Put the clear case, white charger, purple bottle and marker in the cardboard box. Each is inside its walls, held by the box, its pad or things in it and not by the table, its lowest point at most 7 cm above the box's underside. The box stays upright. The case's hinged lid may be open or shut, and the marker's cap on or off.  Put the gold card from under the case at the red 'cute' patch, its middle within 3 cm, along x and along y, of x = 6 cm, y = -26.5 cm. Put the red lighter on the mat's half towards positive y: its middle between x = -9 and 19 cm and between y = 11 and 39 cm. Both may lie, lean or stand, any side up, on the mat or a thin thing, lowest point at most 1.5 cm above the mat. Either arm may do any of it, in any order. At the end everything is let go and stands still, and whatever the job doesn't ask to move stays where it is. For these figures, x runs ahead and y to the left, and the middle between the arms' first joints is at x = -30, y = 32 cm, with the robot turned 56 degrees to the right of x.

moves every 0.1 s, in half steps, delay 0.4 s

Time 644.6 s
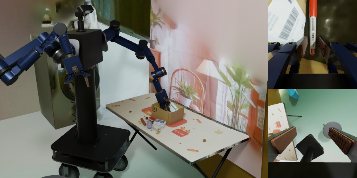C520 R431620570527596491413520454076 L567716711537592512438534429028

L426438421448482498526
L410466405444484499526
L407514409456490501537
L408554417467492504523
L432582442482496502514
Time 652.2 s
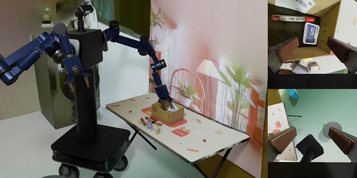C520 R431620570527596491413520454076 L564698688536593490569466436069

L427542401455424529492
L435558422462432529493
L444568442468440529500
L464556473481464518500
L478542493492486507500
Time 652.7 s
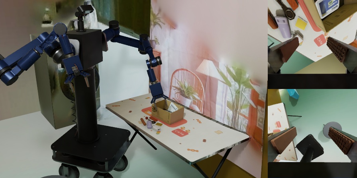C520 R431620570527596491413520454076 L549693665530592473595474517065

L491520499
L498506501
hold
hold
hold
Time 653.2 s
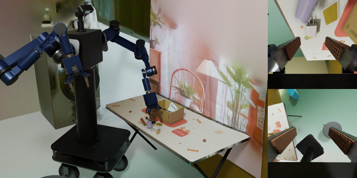C520 R431620570527596491413520454076 L539706655526590465584497554060

L502518495500500500494
L503536490498500501494
L502554489493500505495
L503566486489498506500
L504554492495498504500
L499536496
L500520496
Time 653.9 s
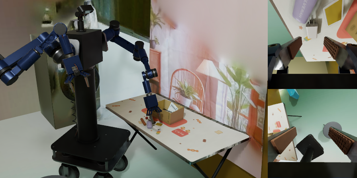C520 R431620570527596491413520454076 L540711653526589463584498554055

L498514494
L499506498500500500460
L497502499498500501460
L500500500498500501460
L501500502500500500466
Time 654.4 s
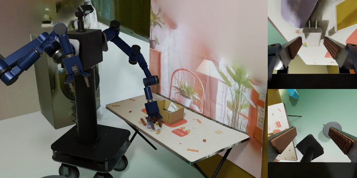C520 R431620570527596491413520454076 L541721651524589460584502555054

L501500502500500500466
L500500500500500500466
L503488503
L505474507
L513442519
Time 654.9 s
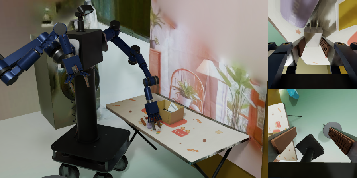C520 R431620570527596491413520454076 L540721651524588460584503555035

L520416527
L537400548
L541394564
L539412577
L546428590502498499490
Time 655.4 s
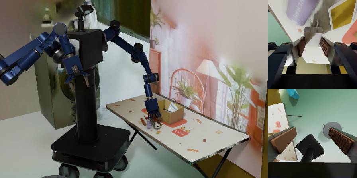C520 R431620570527596491413520454076 L541714654523589460583503555035

L535456570504498500490
L526474552504498500490
L512488526
L502498506
hold
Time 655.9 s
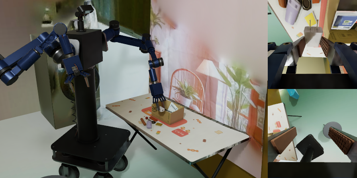C520 R431620570527596491413520454076 L550692672523589461583502555035

hold
L508496521503498503490
L515492539506498504490
L525500574515494505490
L534512605524490508490
L527546603529488510490
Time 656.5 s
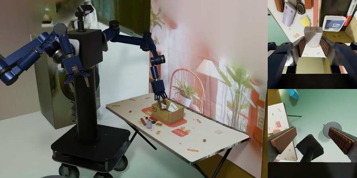C520 R431620570527596491413520454076 L552690678523590463583502556035

L518578594530488512490
L499590562522492509490
L492588535515494505490
L491564521508496504490
L490546512
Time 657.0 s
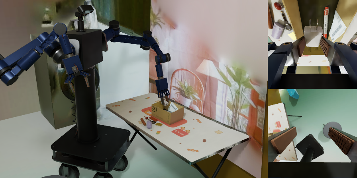C520 R431620570527596491413520454076 L560695700518597483578496562035

L494530507
L496522506
L499510503
hold
hold
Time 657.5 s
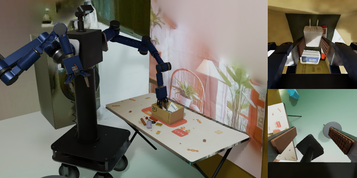C520 R431620570527596491413520454076 L558713708515599493576493565035

hold
L498500501500500500514
L500500500500500500514
L500500500502500499513
L500500500500500500505
hold
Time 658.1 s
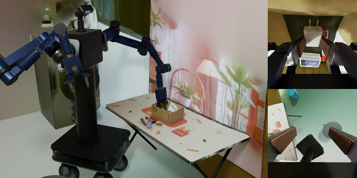C520 R431620570527596491413520454076 L557715708514599494576493565036

hold
hold
L500482500
L501464497
L500426487500508500500
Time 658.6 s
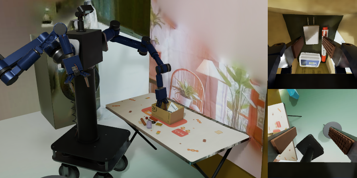C520 R431620570527596491413520454076 L558715708515599494576493565047

L495396476498516501500
L473404439494532500500
L452420409492544501500
L432458391492548501506
L427490384489548500506
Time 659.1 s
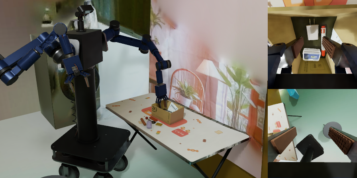C520 R431620570527596491413520454076 L556704707514599493579494561047

L418520381489546500510
L421538389490542497507
L428556403493534498505
L441568420493526498500
L463556452497514499500
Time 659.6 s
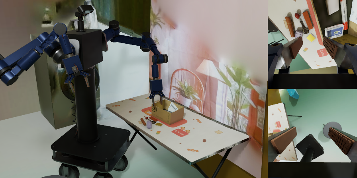C520 R431620570527596491413520454076 L542692681508598481597497524053

L480540480
L493520492
L495506498
hold
hold
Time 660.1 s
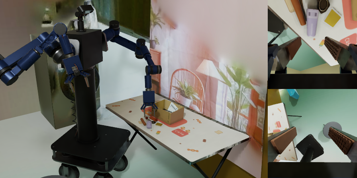C520 R431620570527596491413520454076 L528705661504596474600495500058

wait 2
L500518500
L500534500
L497550503500506500500
L495560504500510500500
L497548503
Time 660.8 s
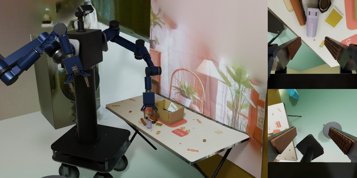C520 R431620570527596491413520454076 L527707660504596474600495500058

L494536502
L496526501
L497518503
L498508501500500500460
L500502500500500500460
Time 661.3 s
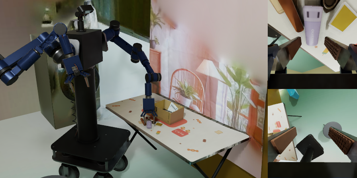C520 R431620570527596491413520454076 L527719661504596474600495496058

L500500500500500500460
L498500501500500500466
L498500501500500500466
L500500500500500500466
L503486503
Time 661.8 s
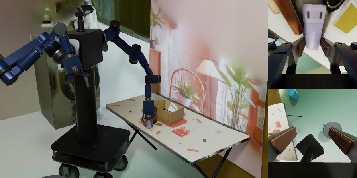C520 R431620570527596491413520454076 L527722661503596474600495496035

L504470505
L513438512
L520410518
L528396530497508497490
L549386546494516496490
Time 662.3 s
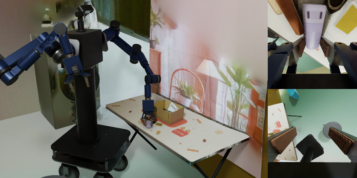C520 R431620570527596491413520454076 L526721662503596474600496496035

L563402560489524493490
L567422567486528492490
L558450560491524493490
L544472544492518495490
L519488523495508498490
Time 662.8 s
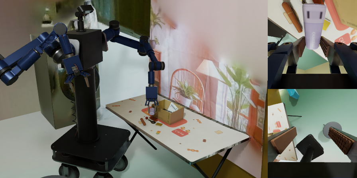C520 R431620570527596491413520454076 L534696670502595470599493487035

L503498509
hold
hold
hold
hold
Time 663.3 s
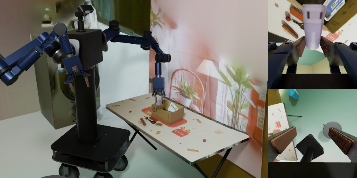C520 R431620570527596491413520454076 L545686681502593463595487472035

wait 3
L514496514497508497490
L528490530493516494490
L549504559487532488490
L570516579480546482490
L557556573480544480490
L539590554480540480490
L512598526486528486490
